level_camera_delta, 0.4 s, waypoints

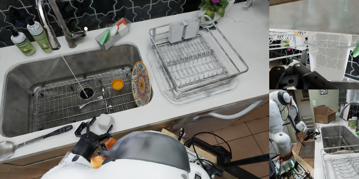R -144 711 222, 44 22 87, -89 2 45, 81. Camera 748, -1 88 47, 100 2 0

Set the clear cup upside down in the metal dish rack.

R509481501454498525501
